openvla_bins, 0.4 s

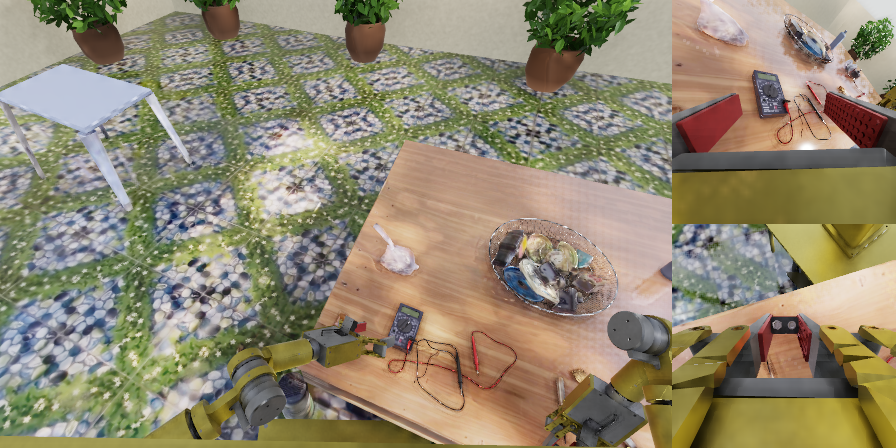R 472 485 686, -23 84 49, -77 -47 43, 26. L 105 266 782, 75 6 65, 65 12 -75, 83. Base. Camera 893, -2 -66 -76

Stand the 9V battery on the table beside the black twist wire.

75 112 141 128 122 121 70 128 128 128 128 128 128 255 128 128 128
